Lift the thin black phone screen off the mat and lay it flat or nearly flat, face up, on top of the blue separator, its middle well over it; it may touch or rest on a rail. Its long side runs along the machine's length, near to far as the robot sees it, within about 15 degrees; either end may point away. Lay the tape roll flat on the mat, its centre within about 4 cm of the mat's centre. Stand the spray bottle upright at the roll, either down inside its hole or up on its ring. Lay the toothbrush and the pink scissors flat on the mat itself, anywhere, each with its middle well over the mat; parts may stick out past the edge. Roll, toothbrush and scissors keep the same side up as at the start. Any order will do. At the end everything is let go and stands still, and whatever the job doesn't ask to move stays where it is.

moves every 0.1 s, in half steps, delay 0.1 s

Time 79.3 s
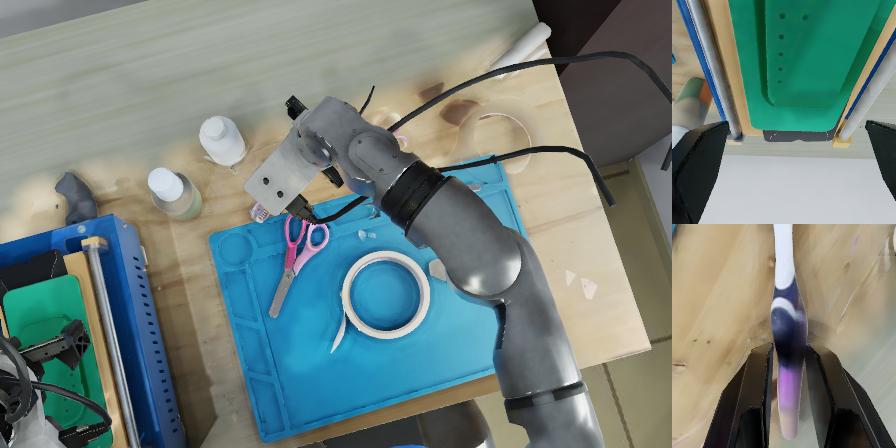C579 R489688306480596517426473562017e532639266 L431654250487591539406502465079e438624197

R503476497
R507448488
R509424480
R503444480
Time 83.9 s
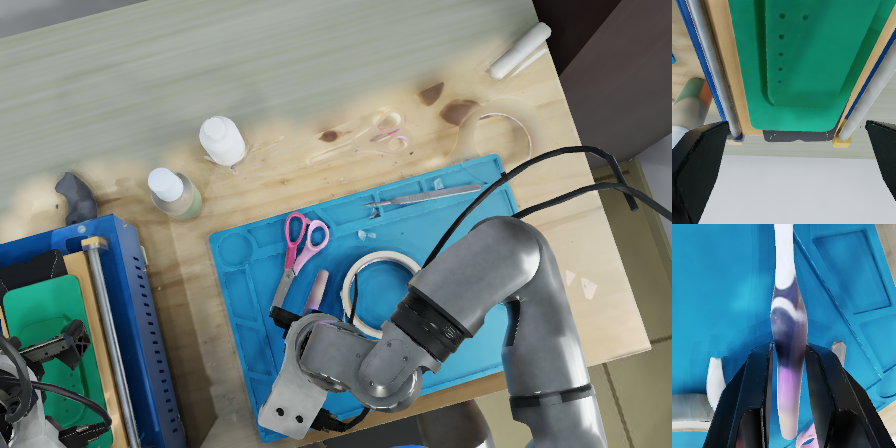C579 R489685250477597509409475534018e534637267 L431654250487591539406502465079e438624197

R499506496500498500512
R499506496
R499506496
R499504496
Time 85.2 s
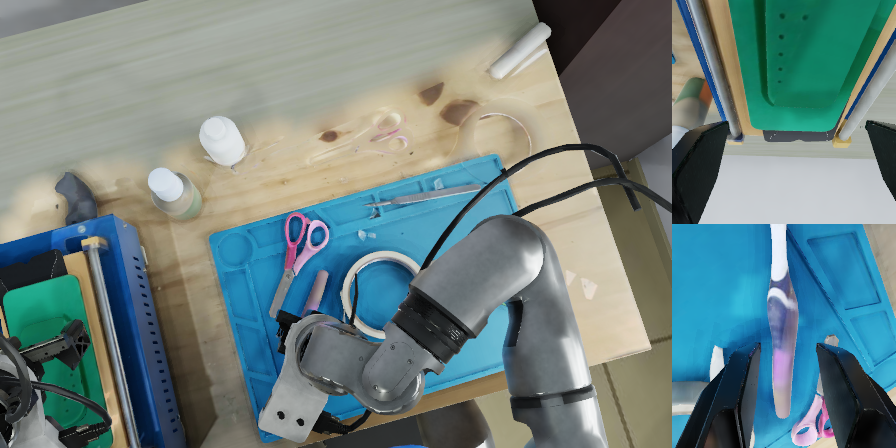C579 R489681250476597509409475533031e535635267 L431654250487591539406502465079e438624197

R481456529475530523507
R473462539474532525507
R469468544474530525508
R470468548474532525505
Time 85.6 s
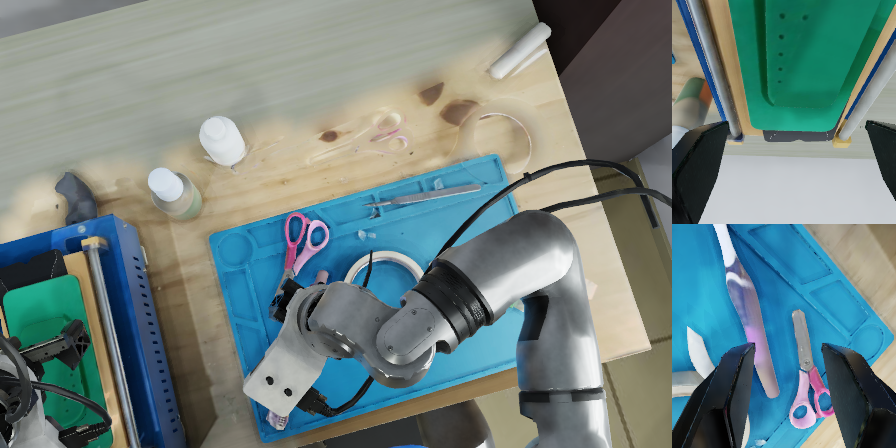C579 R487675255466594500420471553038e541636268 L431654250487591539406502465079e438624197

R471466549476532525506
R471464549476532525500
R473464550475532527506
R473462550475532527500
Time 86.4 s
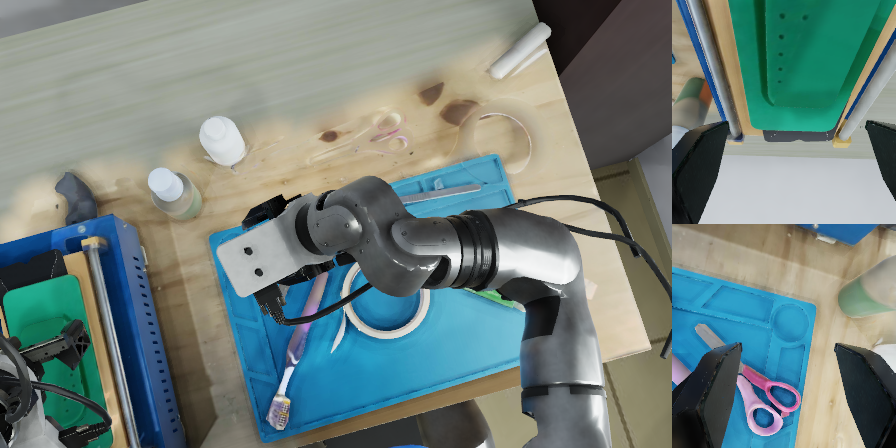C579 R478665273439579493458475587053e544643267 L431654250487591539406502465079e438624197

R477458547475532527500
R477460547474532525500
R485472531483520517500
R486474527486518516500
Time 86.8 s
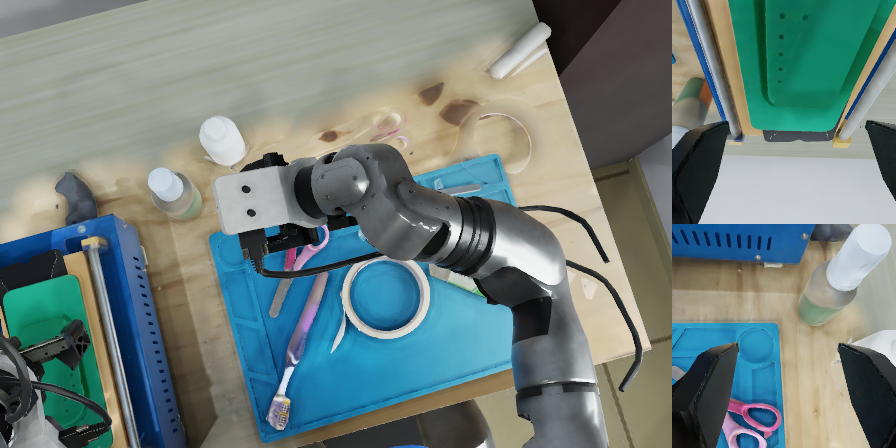C579 R474660282428569495478484596055e542645267 L431654250487591539406502465079e438624197

R484472526488516517500
R482474525486516516500
R488478517489512513500
R485480512491510512500
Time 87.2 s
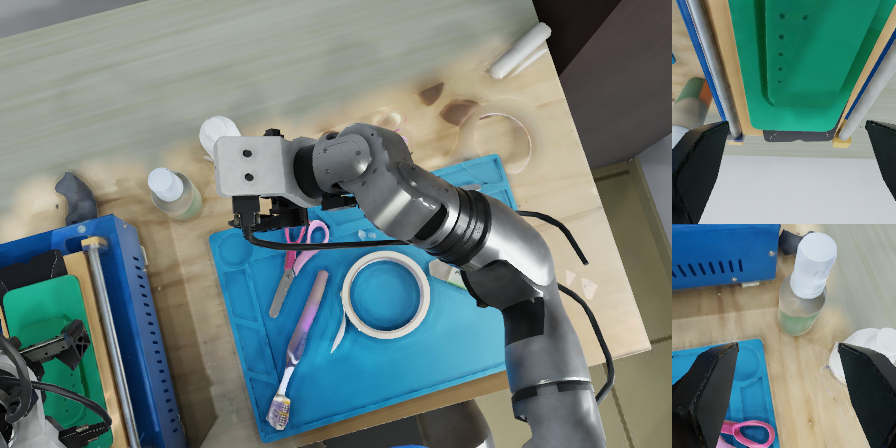C579 R472658287423563498490491599055e540646267 L431654250487591539406502465079e438624197

R484482509494508511500
R485486507494508511500
R485486507495506509500
R485488505495506509500
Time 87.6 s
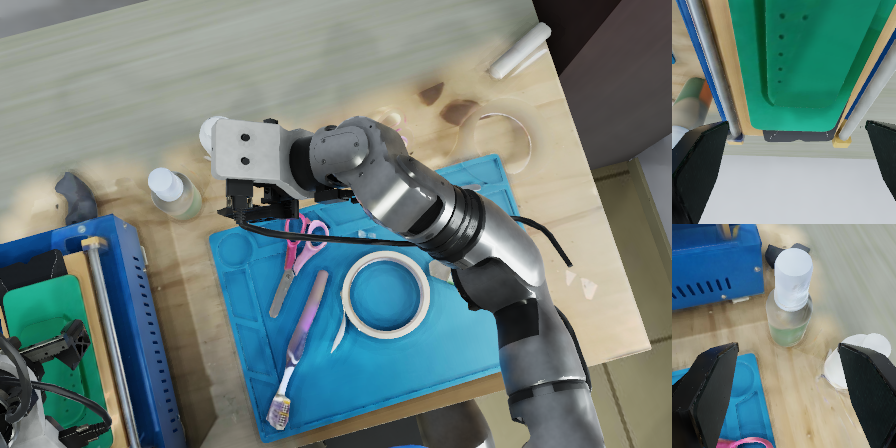C579 R470657289420559500497495600055e538646266 L431654250487591539406502465079e438624197

R485488505495506509500
R483484505494506511500
R489488502495502507500
R494488498
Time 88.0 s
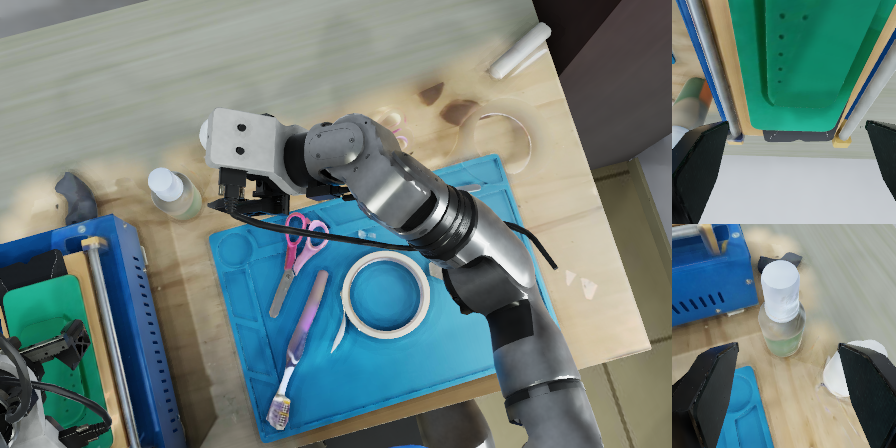C579 R468657291418557502502499600055e536647266 L431654250487591539406502465079e438624197

R495486496
R496484494
R496486494
R496484494
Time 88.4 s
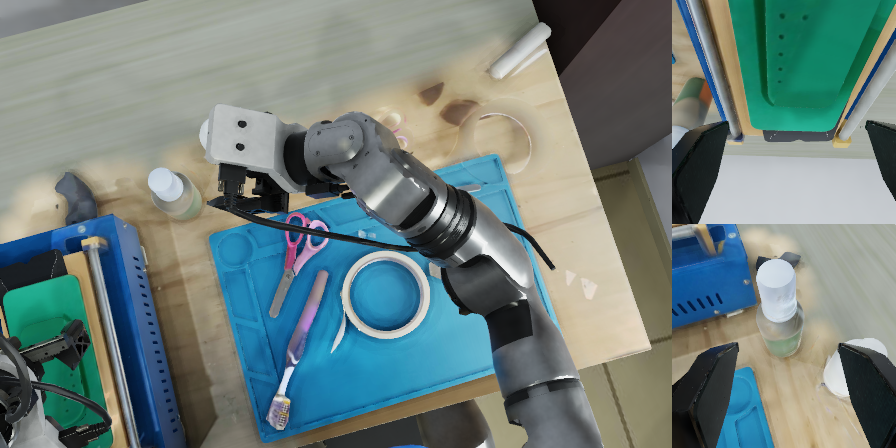C579 R468658291418557502503501600055e536647266 L431654250487591539406502465079e438624197

R495486496
R496492499
hold
hold
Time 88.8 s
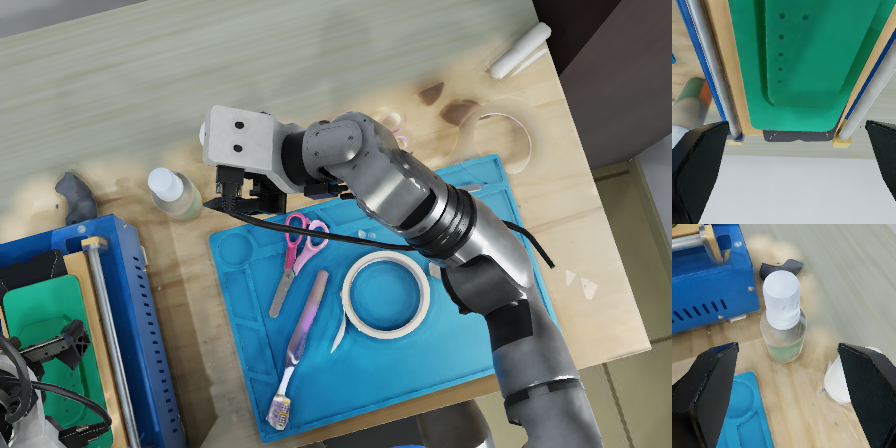C579 R468656290417555501501500600055e535646266 L431654250487591539406502465079e438624197

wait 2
R473512499
R446522497
R437530498
R449534505
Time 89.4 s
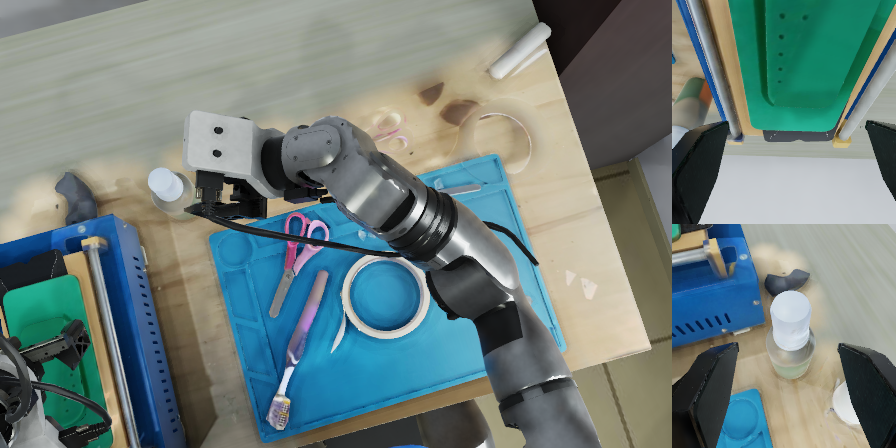C579 R461657289416554500500501600055e531646265 L431654250487591539406502465079e438624197

R459536506
R470530506
R481522506
R490514503
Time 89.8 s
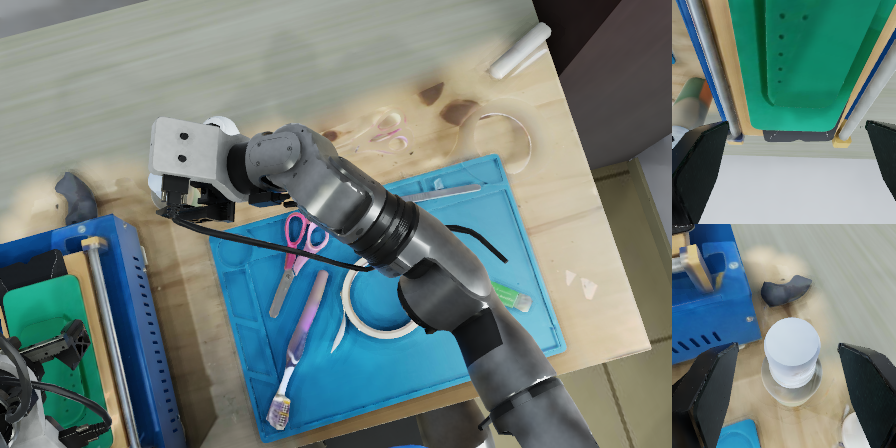C579 R454662290416554501501501600055e525645262 L431654250487591539406502465079e438624197

R494510500
R496506499503500497460
R497506497503500497460
R497506497503500499460
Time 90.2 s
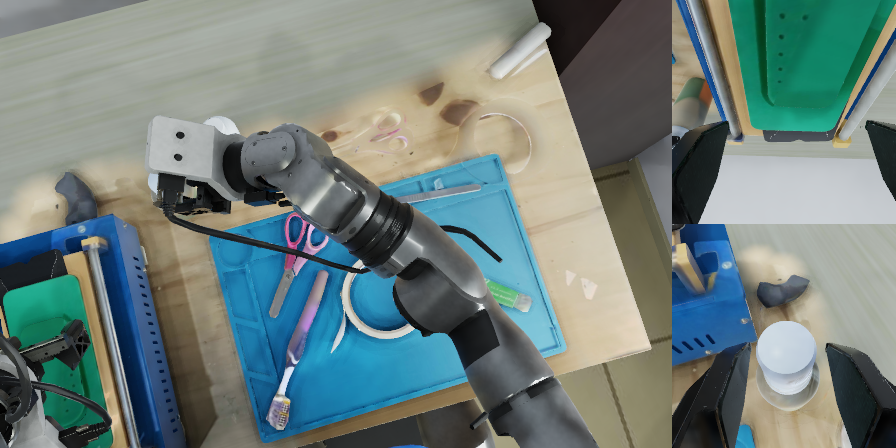C579 R453663290416554501502501600034e524645262 L431654250487591539406502465079e438624197

R498506495503498499473
R499506497501498498473
R501504498501500498473
R502492501
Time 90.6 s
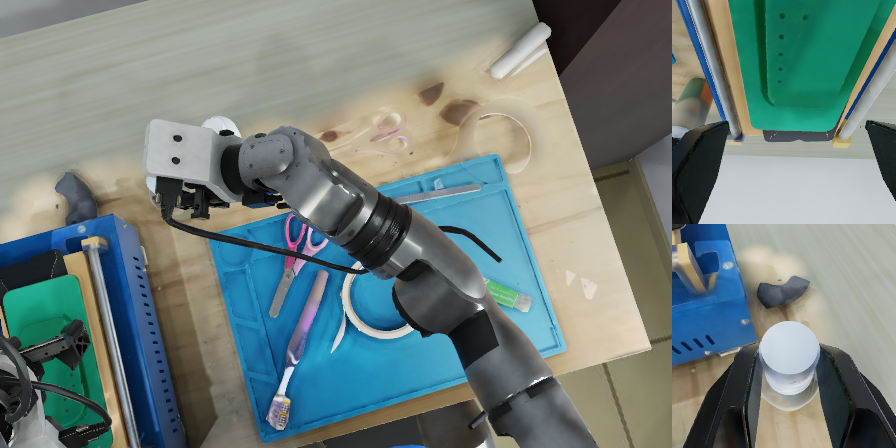C579 R453663290416554502501499600027e524645262 L431654250487591539406502465079e438624197

R501480498
R500446500
R499414502
R501434503
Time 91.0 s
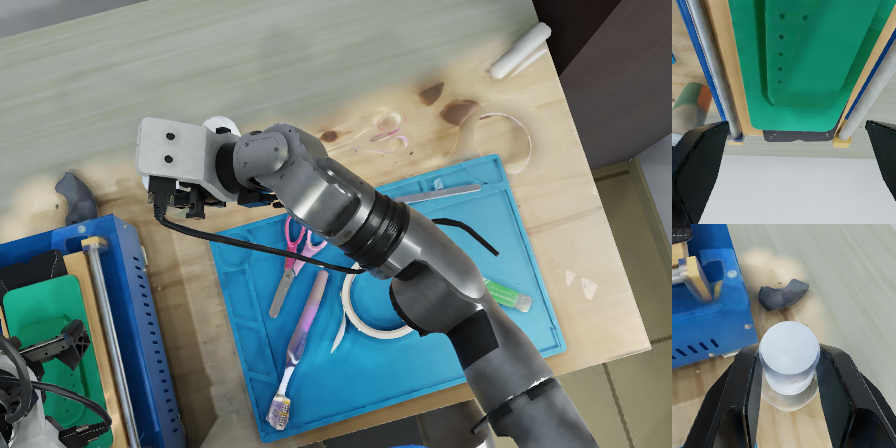C579 R453657290417556502501498600027e523642262 L431654250487591539406502465079e438624197

R505472504
R503494503
R501492503
R501492503
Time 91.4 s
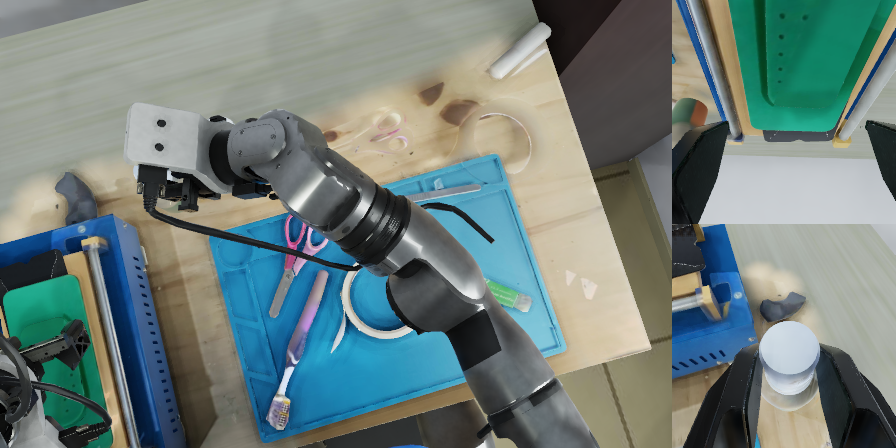C579 R453653290417556502502499600027e522637262 L431654250487591539406502465079e438624197

R499490502
R500490500
R499494502
hold
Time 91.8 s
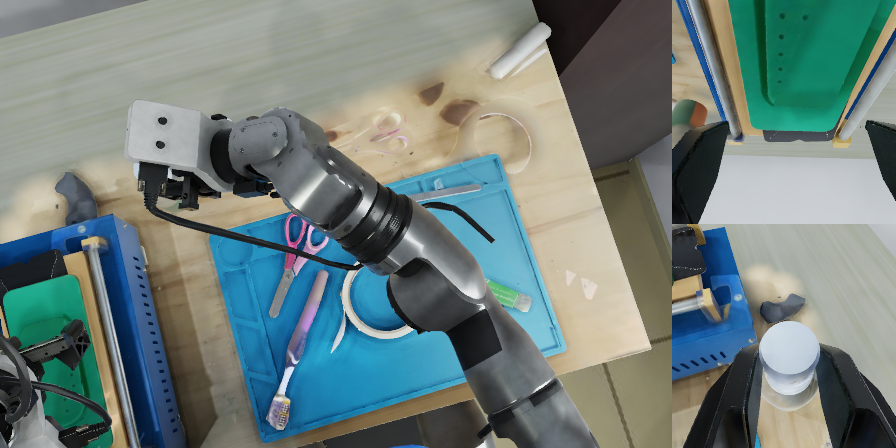C579 R453652290417556502502499600027e522637262 L431654250487591539406502465079e438624197

hold
hold
hold
R530498494500496500490
R559496485500494500490
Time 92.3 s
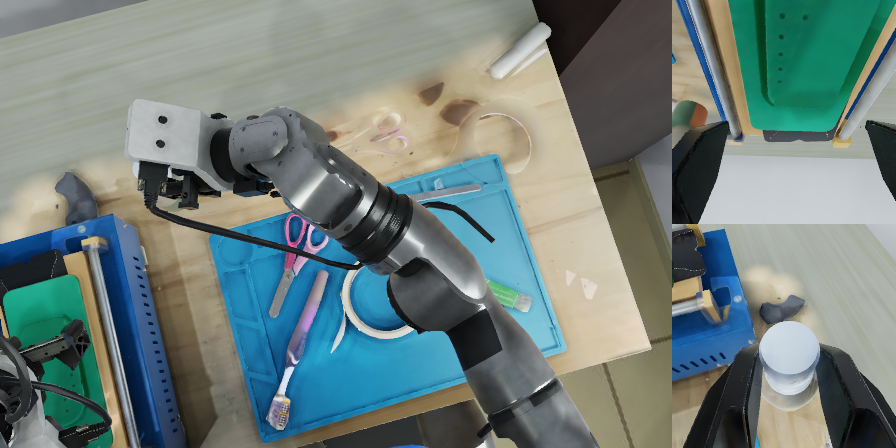C579 R454651290417555502502499600027e523637262 L431654250487591539406502465079e438624197

R577496477500490500490
R548498473500490500490
R548498473500492500490
R559504473498492499490
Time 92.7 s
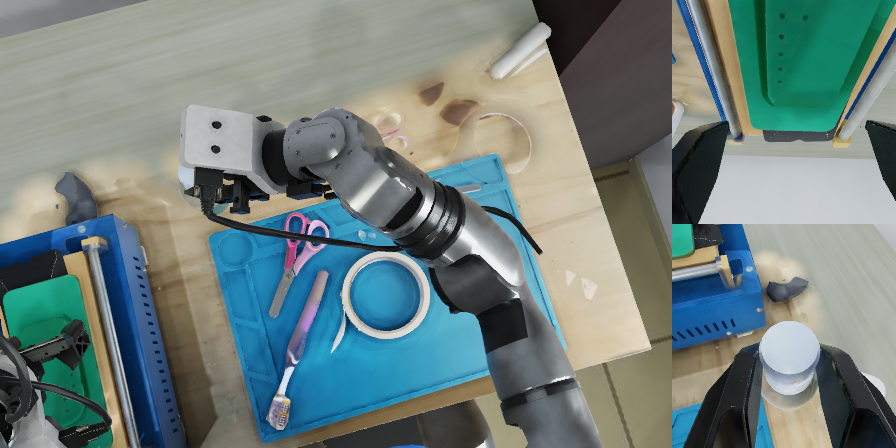C579 R465651288416555499498498600027e533642266 L431654250487591539406502465079e438624197

R576508472498492499490
R549504475498492499490
R548502473497494501490
R558506470497494501490
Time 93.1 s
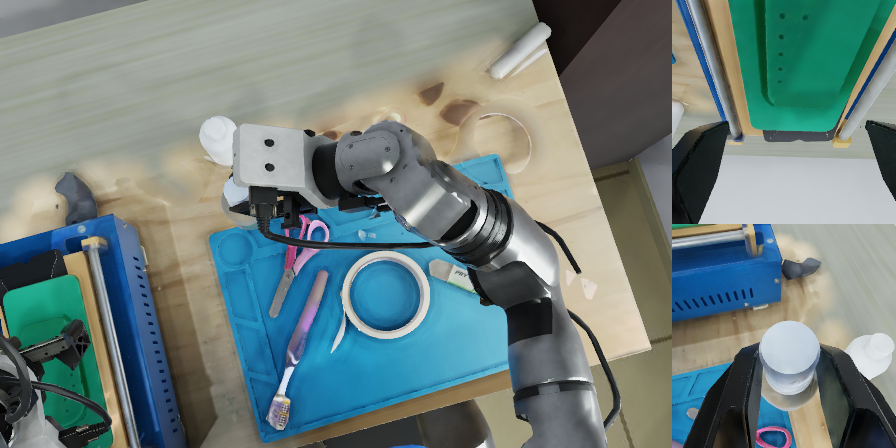C579 R475651284417555496494498600027e543646267 L431654250487591539406502465079e438624197

R576508468497494501490
R548502475497494501490
R546500472497496501490
R557502467497496501490
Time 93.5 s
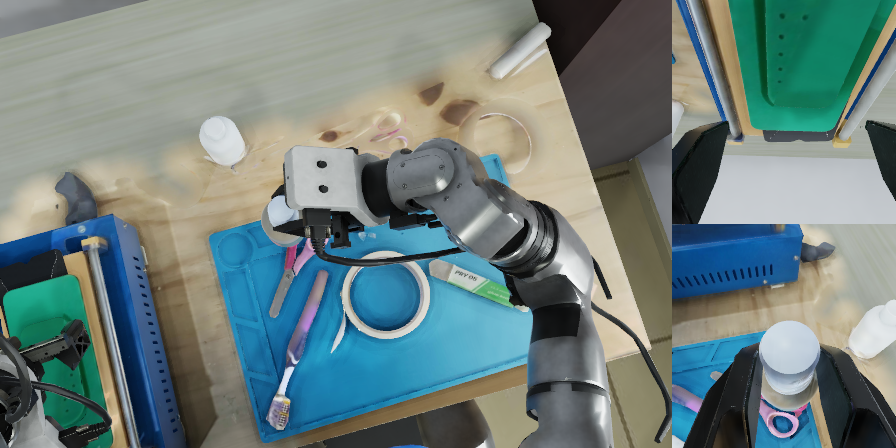C579 R486652279417555493490498600027e552649266 L431654250487591539406502465079e438624197

R573504463498496499490
R548500473
R547496470497496501490
R555496465e557500478
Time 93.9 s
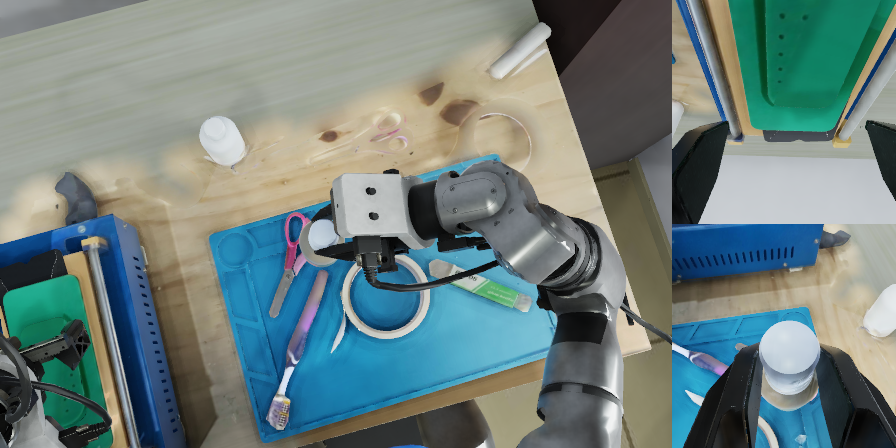C579 R496652274417555491487498599027e560651263 L431654250487591539406502465079e438624197

R570496460496498501490e570498470
R546496468496496501490
R536508471497496503490
R537522475
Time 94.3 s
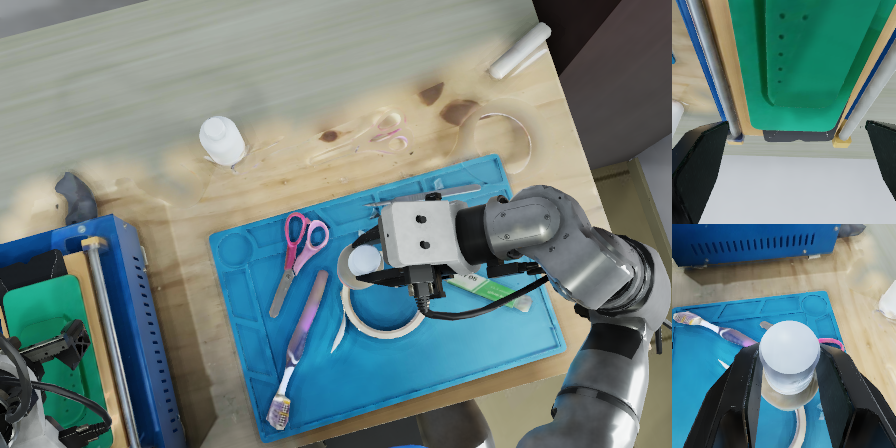C579 R505651268418556488485498599027e569651259 L431654250487591539406502465079e438624197

R539526476
R531518479499498502490e546506461
R519520490e538502467
R507522498
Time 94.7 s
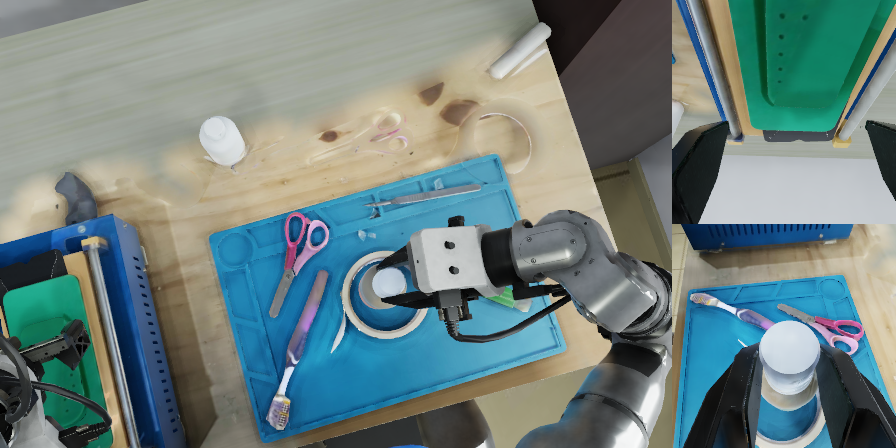C579 R511655263418556487483499599027e575654254 L431654250487591539406502465079e438624197

R499520502
R503522503
R502522505
R502522505
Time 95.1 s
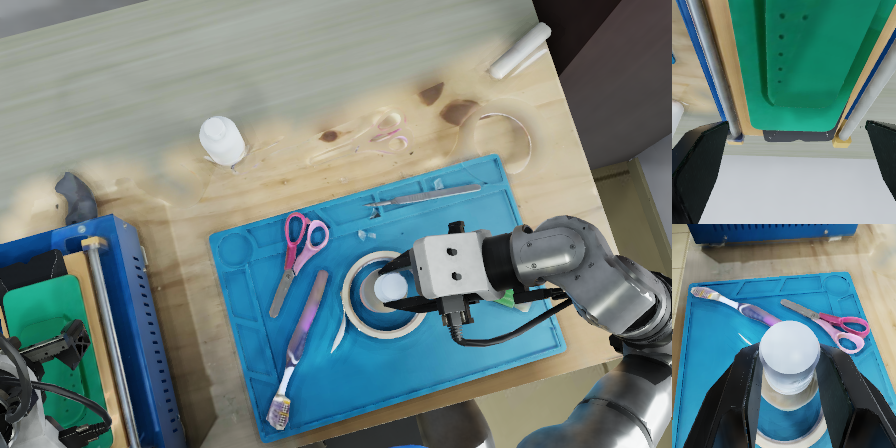C579 R511658262418555486482498598027e578654251 L431654250487591539406502465079e438624197

R502522505
R502522505
R503518503
R503512503496504501530
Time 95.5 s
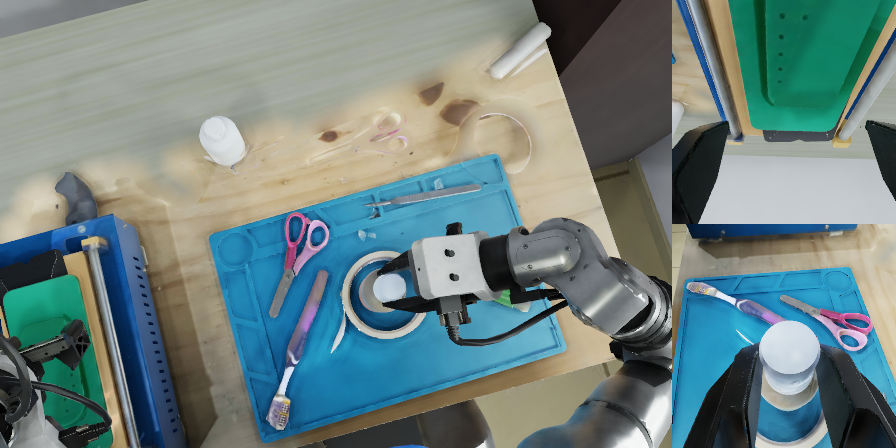C579 R511660263417555486482498598027e579656249 L431654250487591539406502465079e438624197

R503508503496504501530
R503508503496504499524
R505508504496504499506
R505508504496504499500
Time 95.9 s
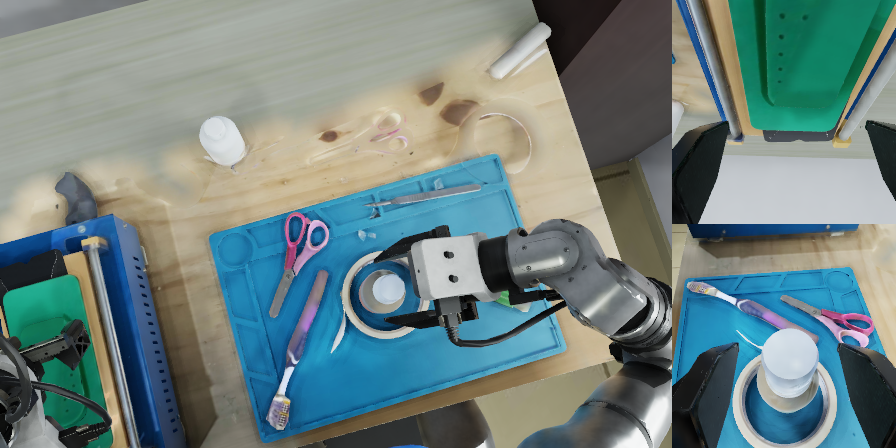C579 R511661262417554486482498598055e579656249 L431654250487591539406502465079e438624197

R504506506496504499500
R502502505
hold
hold
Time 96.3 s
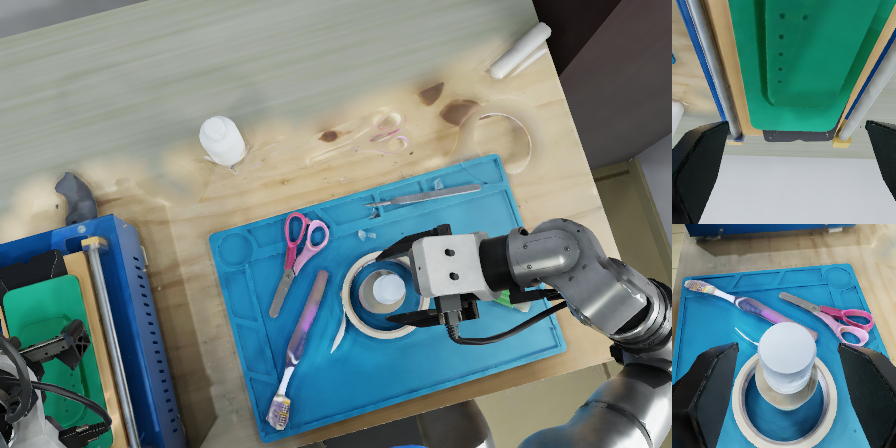C579 R512661263417555487483499599055e579656248 L431654250487591539406502465079e438624197

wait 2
R526484503
R553468507
R574448514
R580436514
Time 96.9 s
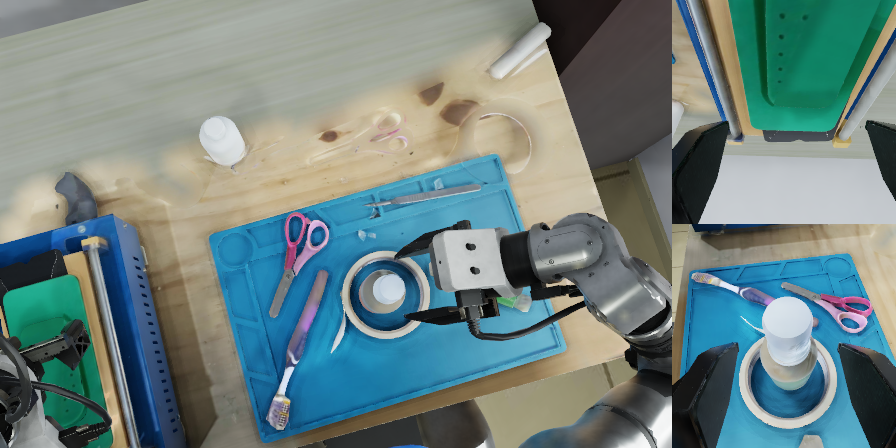C579 R518659263418556486484502599055e582654246 L431654250487591539406502465079e438624197

R553452513505500504500
R521472506505500504500
R502490501
R502496501
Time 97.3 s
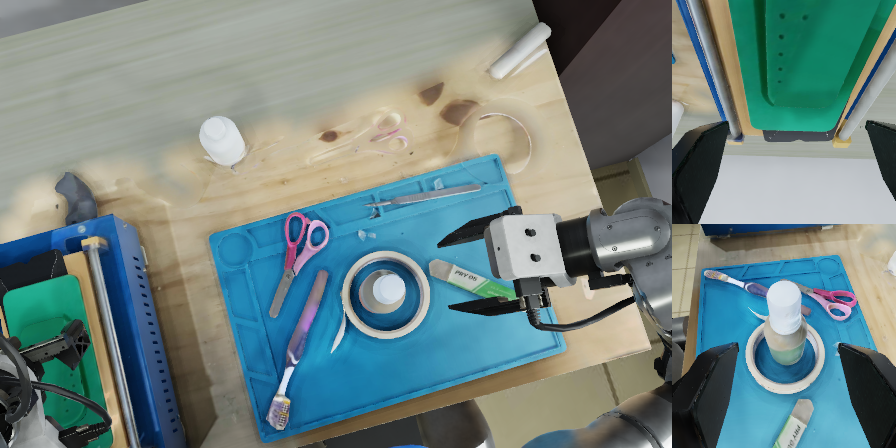C579 R526653265417555486484500599055e586649242 L431654250487591539406502465079e438624197

hold
hold
hold
hold
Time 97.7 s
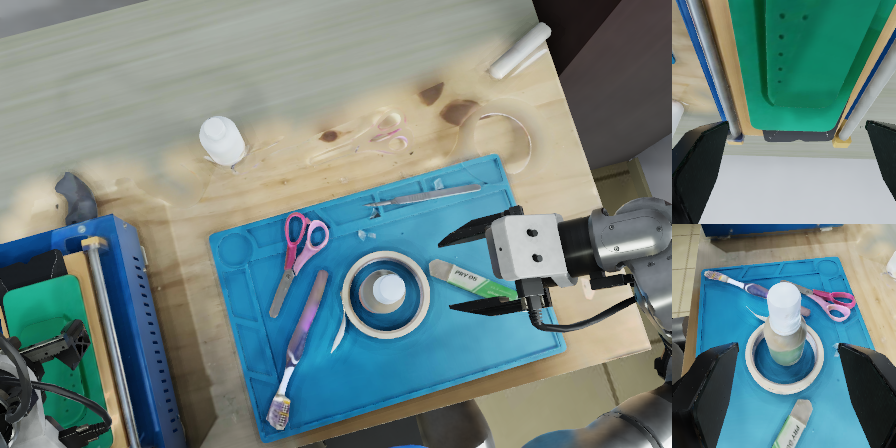C579 R526652265417554486484500599055e586649242 L431654250487591539406502465079e438624197

hold
hold
hold
hold
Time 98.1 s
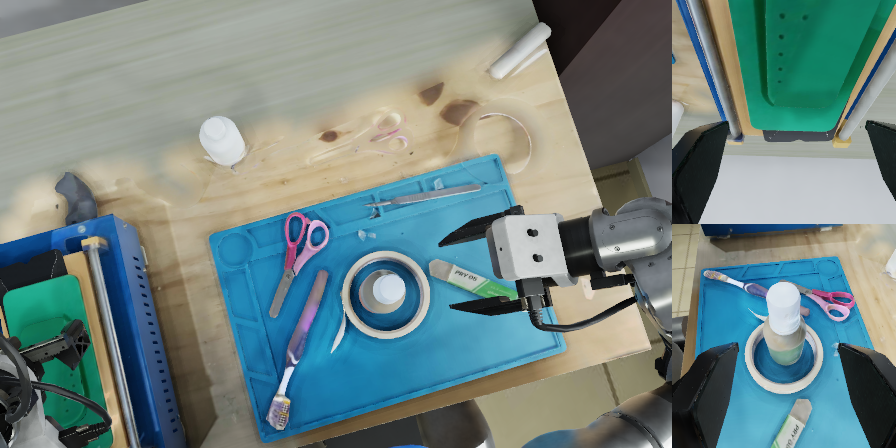C579 R526652265417554487484500599055e586649242 L431654250487591539406502465079e438624197

hold
hold
hold
hold
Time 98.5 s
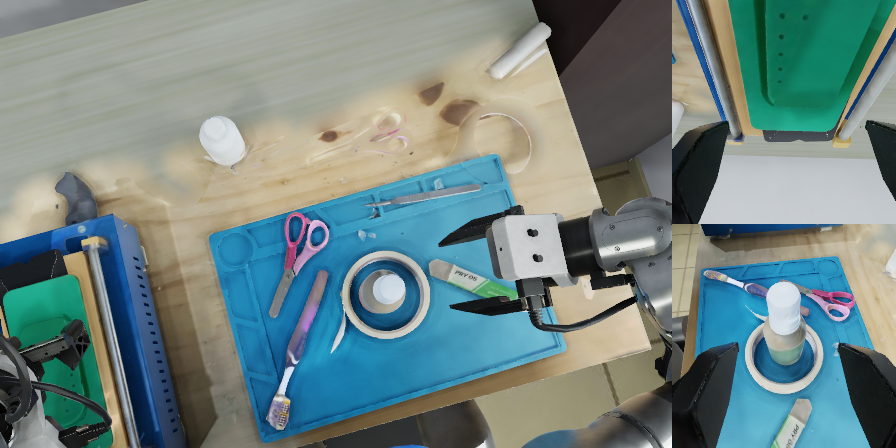C579 R526652265417554487484500599055e586649242 L431654250487591539406502465079e438624197

hold
hold
hold
hold
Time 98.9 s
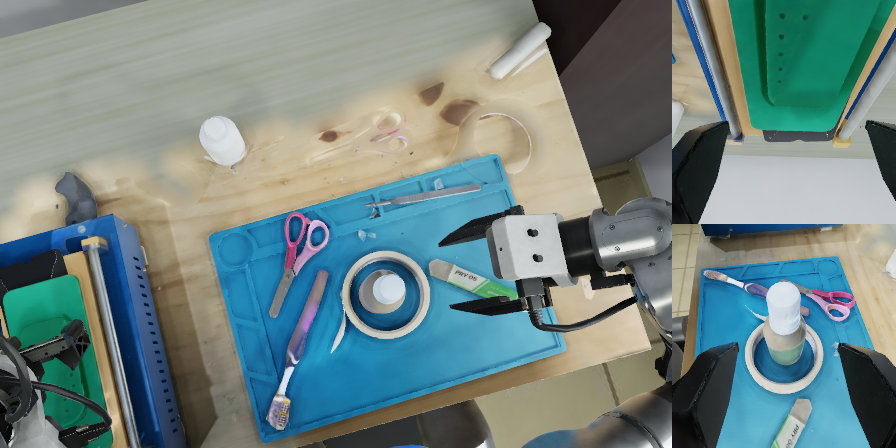C579 R526652265417554487484500599055e586649242 L431654250487591539406502465079e438624197

done
